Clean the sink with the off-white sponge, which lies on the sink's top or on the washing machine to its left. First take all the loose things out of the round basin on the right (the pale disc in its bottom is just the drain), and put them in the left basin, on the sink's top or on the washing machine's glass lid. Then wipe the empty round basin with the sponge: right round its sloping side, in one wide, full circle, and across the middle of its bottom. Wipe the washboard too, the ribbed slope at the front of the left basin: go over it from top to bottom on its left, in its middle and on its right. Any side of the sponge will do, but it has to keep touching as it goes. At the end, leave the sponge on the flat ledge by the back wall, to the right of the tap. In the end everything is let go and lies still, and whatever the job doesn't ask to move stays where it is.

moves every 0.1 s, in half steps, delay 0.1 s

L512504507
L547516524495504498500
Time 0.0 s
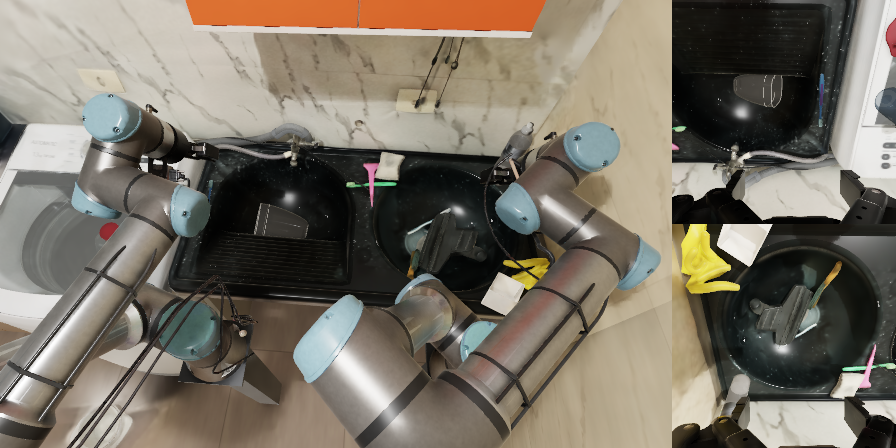C559 R599676382502589545400499507087 L416671399505587550400502508088

L601536546487506495500
L667564567478510495500
L736592576471512494500
L704580560476510496500
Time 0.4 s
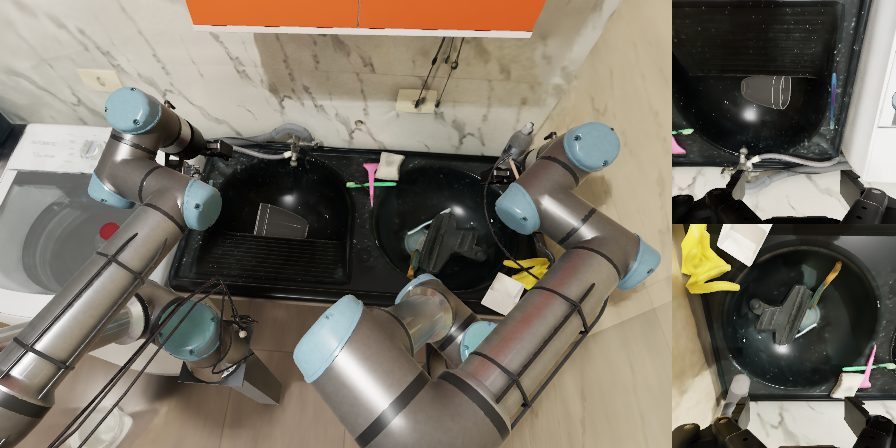C559 R599676382502589545400499507087 L429677405508589544401504510088

L747604548472512498500
L686580529479510499500
L734610514474510502500
L681586505481508503500
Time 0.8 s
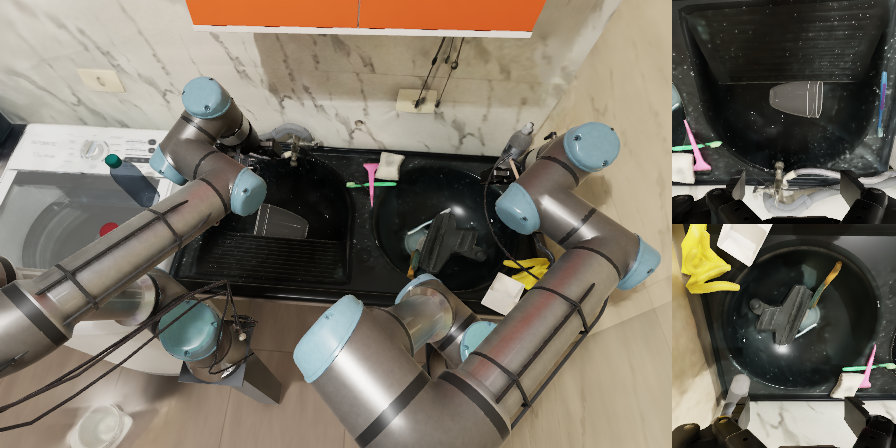C559 R599676382502589545400499507087 L453687410510593535401506514088

L731618484476510505500
L679594483482508504500
L718624459479508508500
L737646434478510511500
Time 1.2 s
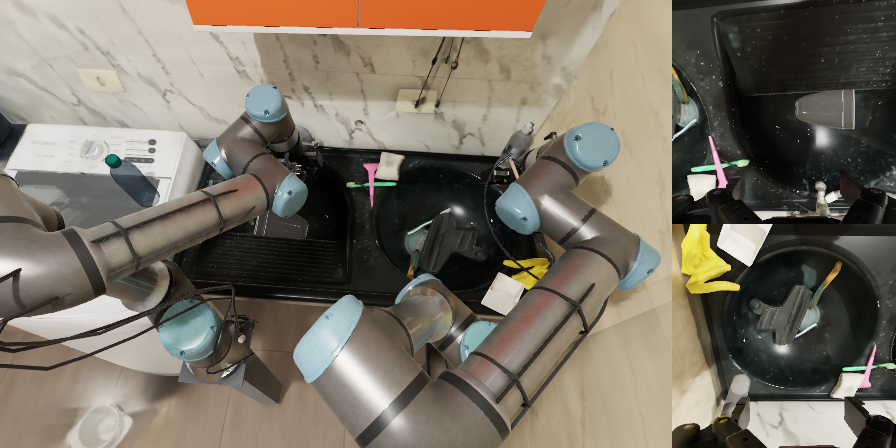C559 R599676382502589545400499507087 L477699409510596526402506517088

L694622440483508511500
L692630423484508512500
L668622420486506512500
L636604428489506510500
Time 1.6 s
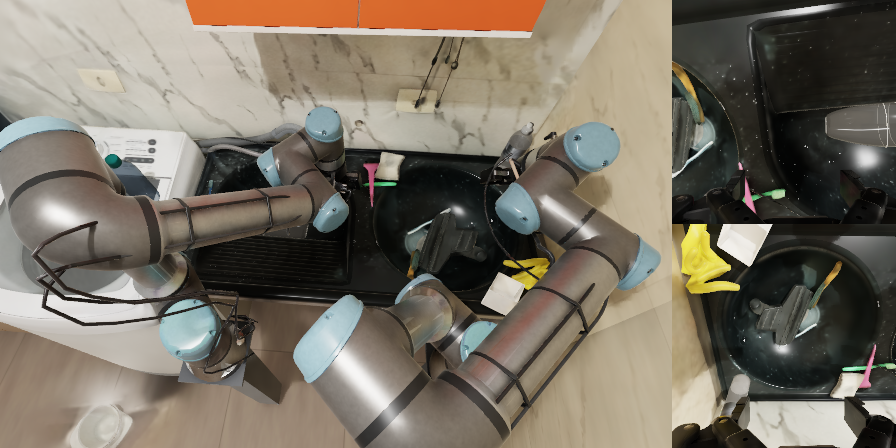C559 R599676382502589545400499507087 L502715402506598518402502520088

L596574446492504506500
L559546466496502504500
L533524481
L518510491
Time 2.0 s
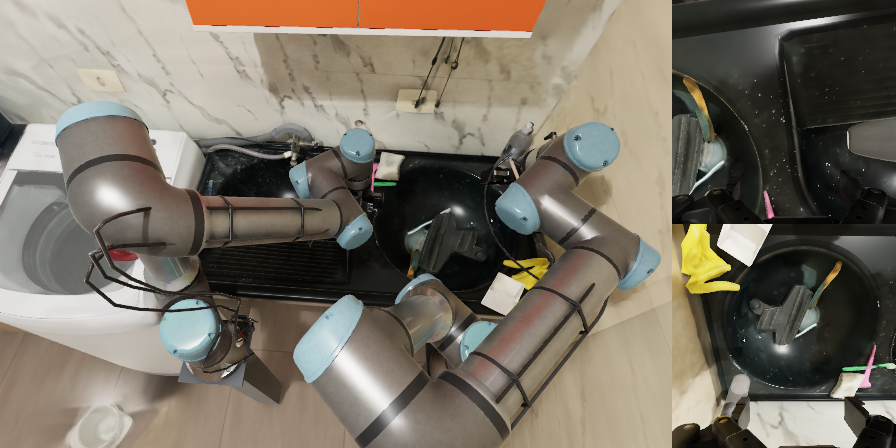C559 R599676382502589545400499507087 L515725395503599514402500521088

L509504496
L506500499
hold
hold
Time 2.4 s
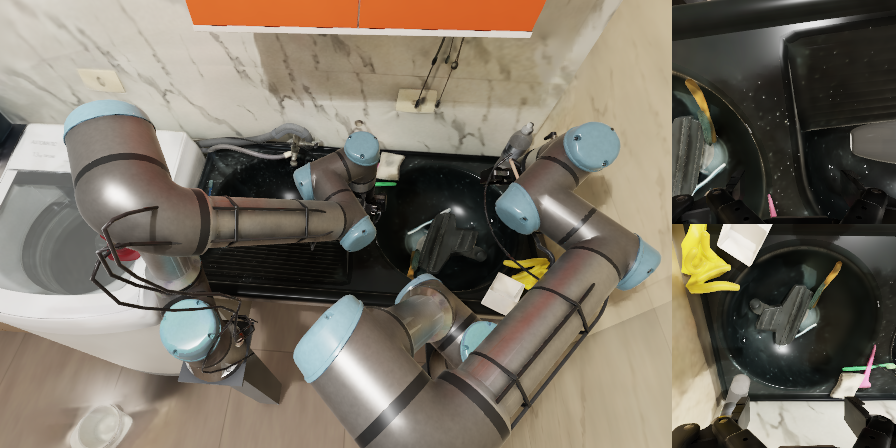C559 R599676382502589545400499507087 L516726394503599513402500521088

hold
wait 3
L508506498498502501500
L533522495492504502500
L571548485482506504500
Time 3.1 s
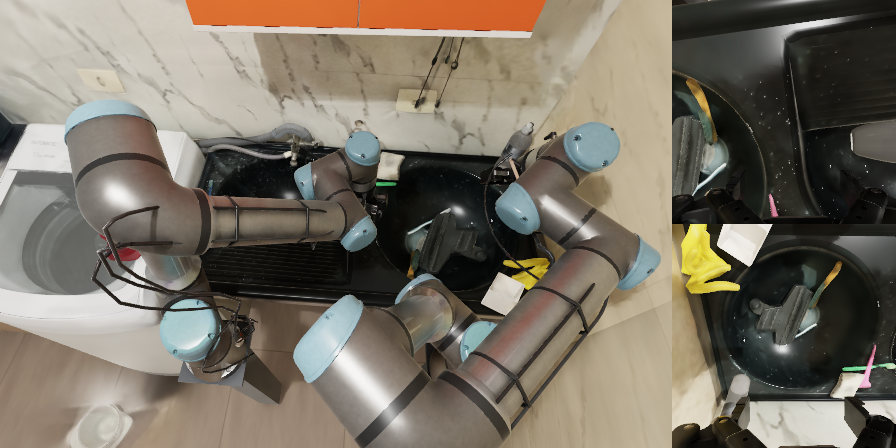C559 R599676382502589545400499507087 L517726395503599513402500522088

L613582476470510508500
L651616463461512512500
L676650451452514515500
L688680438448514517500
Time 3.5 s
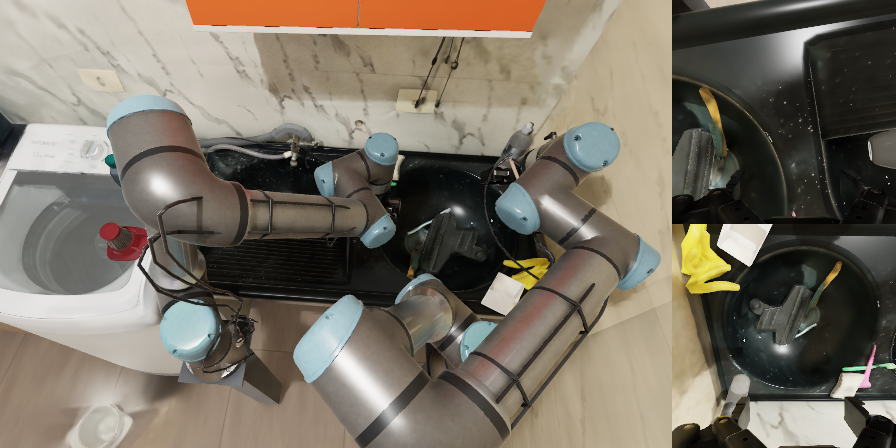C559 R599676382502589545400499507087 L528734392500600503403499525088

L646648448457512512500
L640660440457510512500
L629668436457508512500
L620674432457508512500
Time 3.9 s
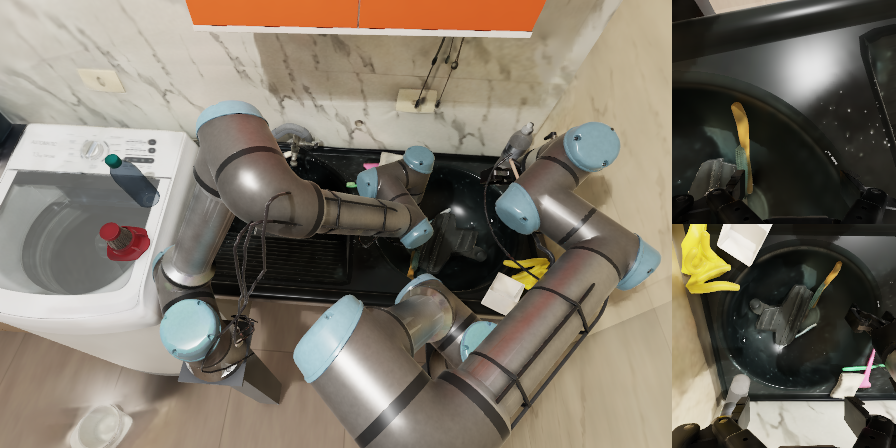C559 R599676382502589545400499507087 L548753386494598484405499530088

L606664434461506512500
L578632446469504509500
L550590462480502505500
L528554475488502504500
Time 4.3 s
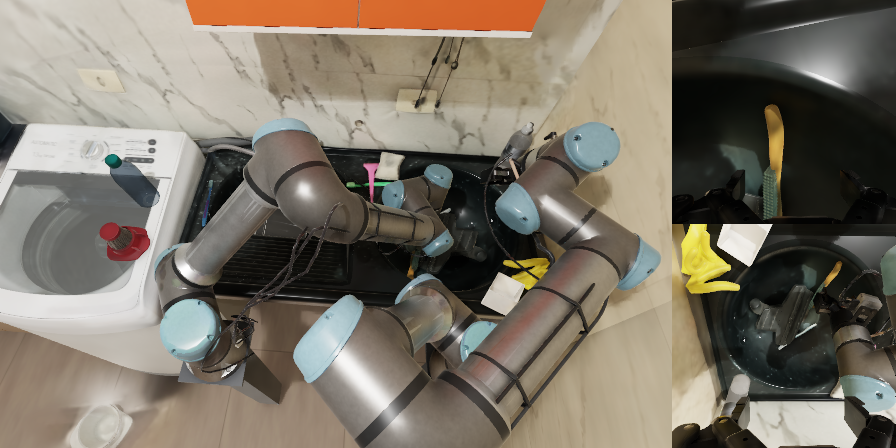C559 R599676382502589545400499507087 L561772378488594468406499533088

L513530487495500503500
L507516492
L503508496
L501504497
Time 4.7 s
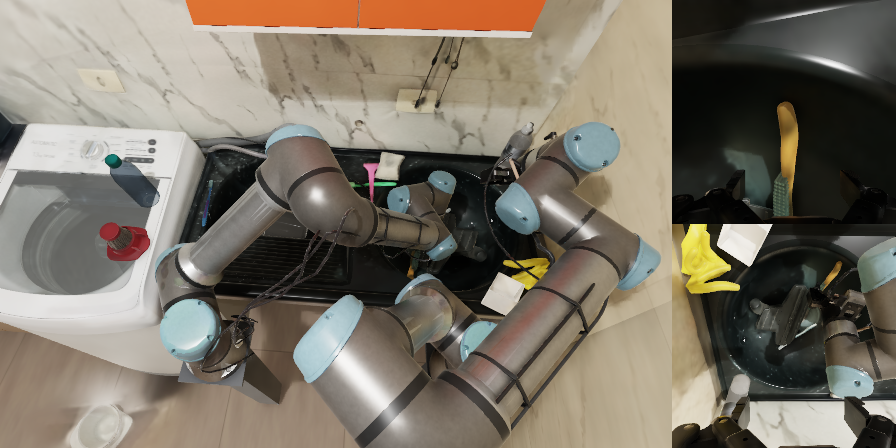C559 R599676382502589545400499507087 L564777376487593465406500533088

hold
hold
hold
hold
L498508496500500500473
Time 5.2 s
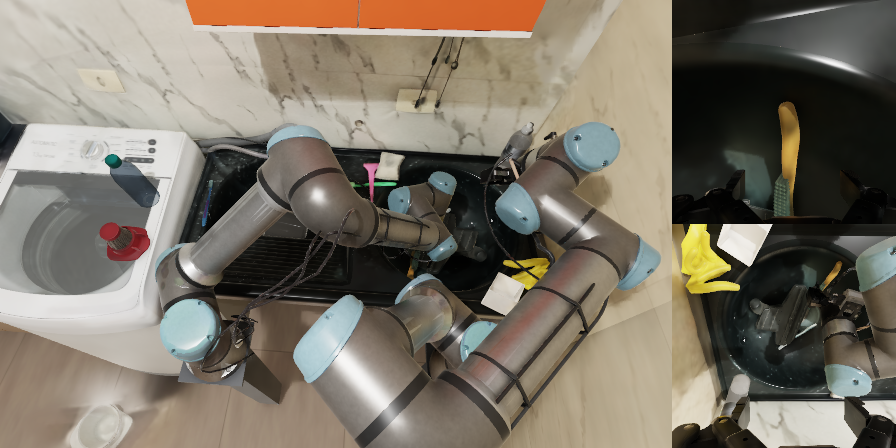C559 R599676382502589545400499507087 L564778376487593465406499533088

L497514495500500500473
L497520490500500500473
L496524488
L496524488500500500485
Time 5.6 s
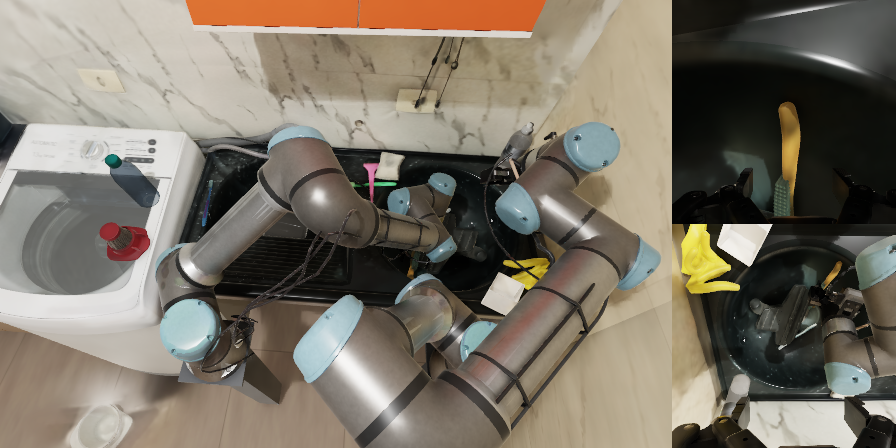C559 R599676382502589545400499507087 L564779375487593465406499533068

L496524488
L496522491
L496520491
L496518493
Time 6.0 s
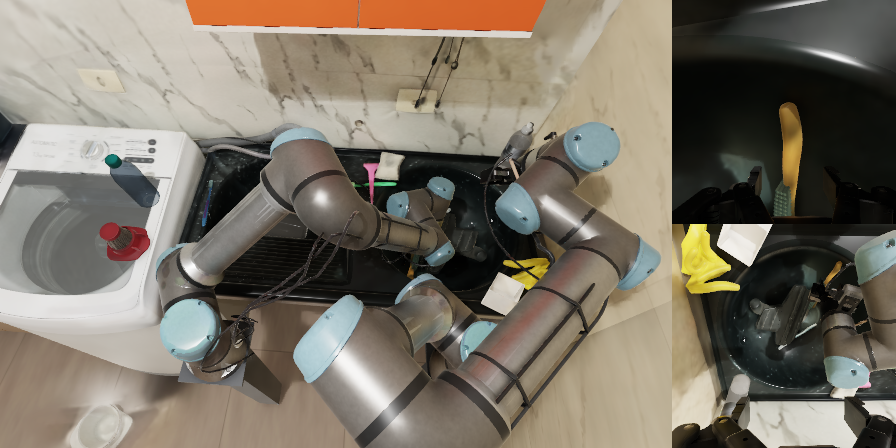C559 R599676382502589545400499507087 L563781374487593465406499533060

L496516493
L497514495
L497512495
L497512495
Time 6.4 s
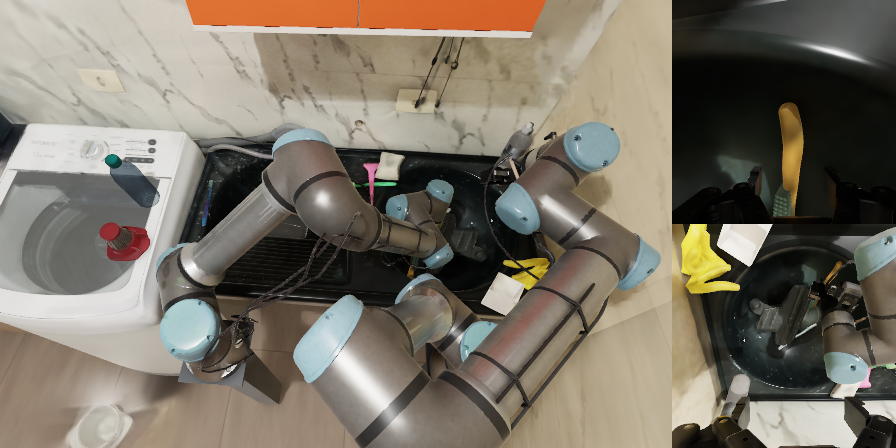C559 R599676382502589545400499507087 L563784373487593465406499533060

L497510495
L498510496
L498510496
L498508496
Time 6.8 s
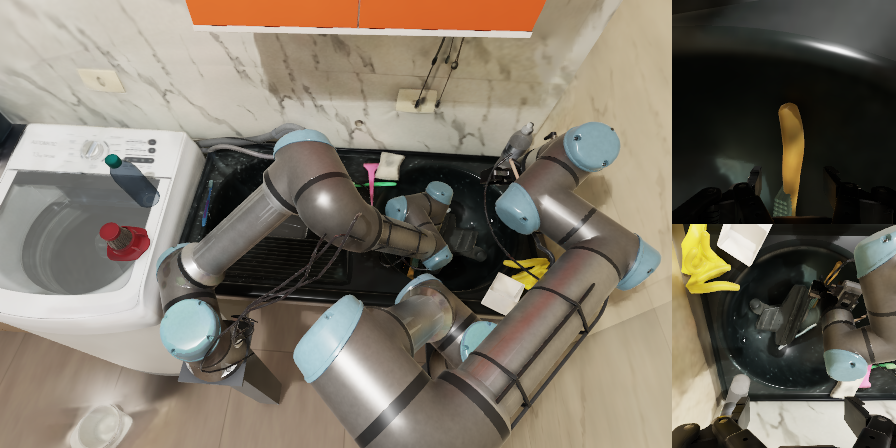C559 R599676382502589545400499507087 L563785373487593465406499533060

L498508496
L498508496
L498508496
L498508496
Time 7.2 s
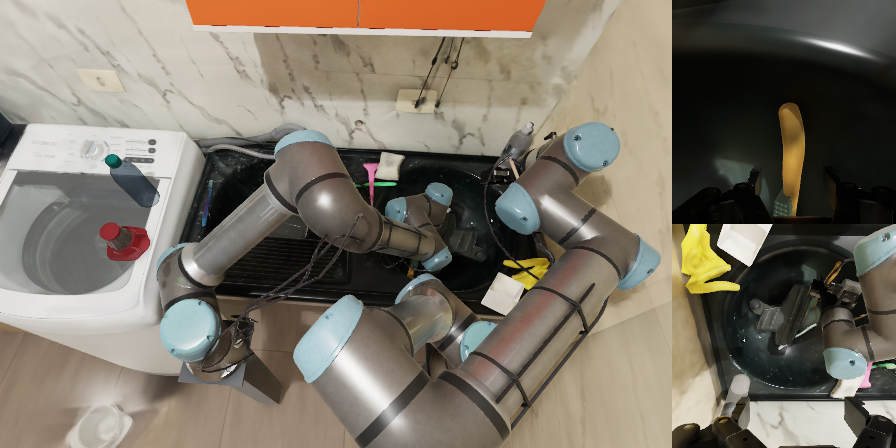C559 R599676382502589545400499507087 L563785372487593465406499533060

L498508496
L498508496
L498508496
L498506496
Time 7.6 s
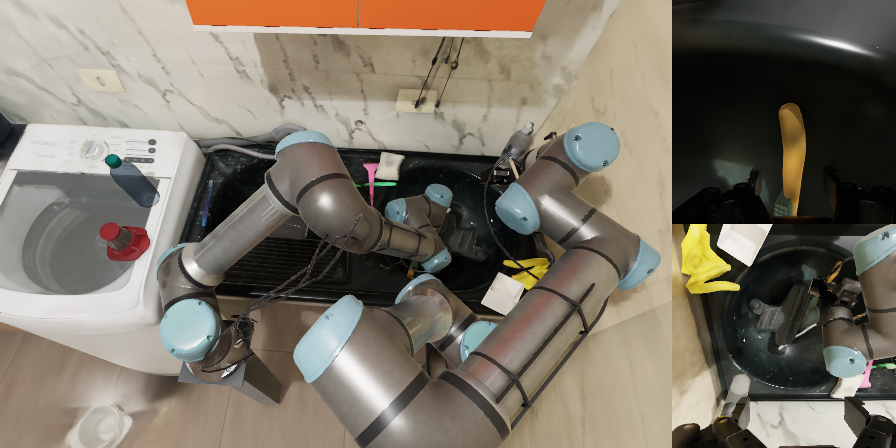C559 R599676382502589545400499507087 L563786372487593465406499533060

L499506498
L499504498
hold
hold
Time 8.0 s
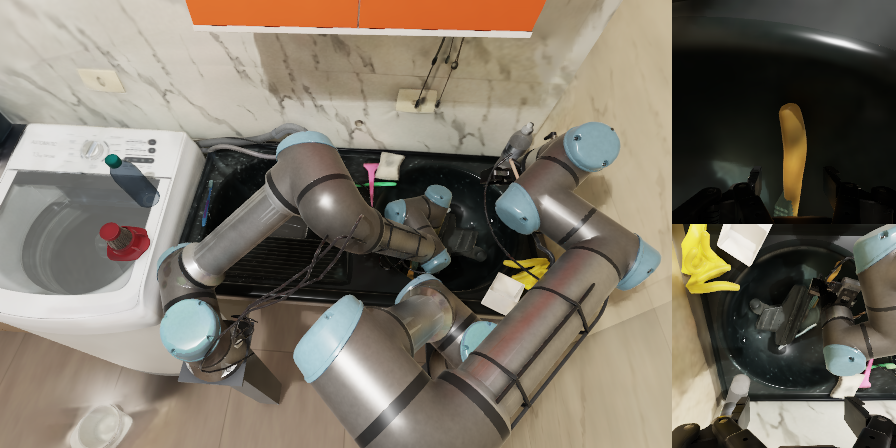C559 R599676382502589545400499507087 L562787371487593465406499533060

hold
L498500501500500500460
L498500501500500500460
L498500501500500500460
hold
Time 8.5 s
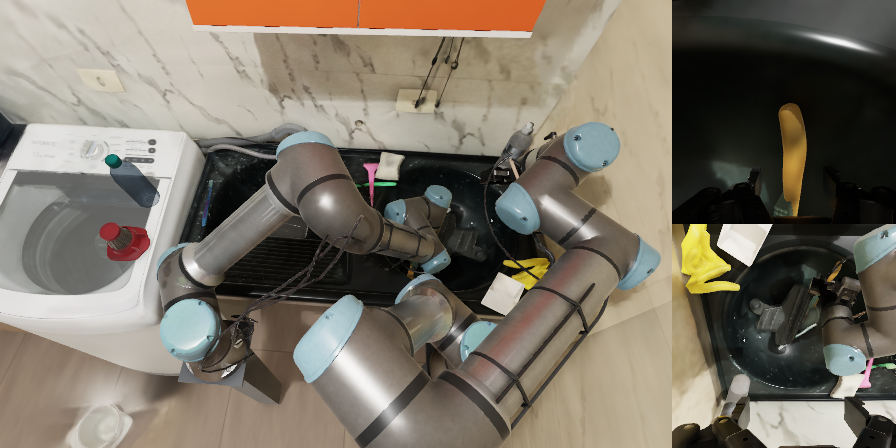C559 R599676382502589545400499507087 L562787371487593465406499533054

L500500500500500500460
L501500502499500498467
L501498502499500498480
L501498502500500500480
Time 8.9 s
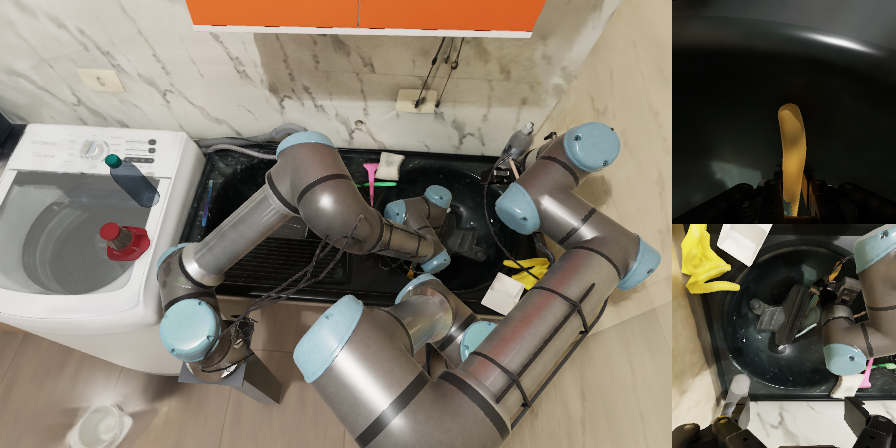C559 R599676382502589545400499507087 L562787371487593465406499533020

L501498502500500500482
L501500502500500500482
L500500500500500500482
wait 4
L499488503502500499490
L500476504504498500490
L498464505506498499490
L497456508508496498490
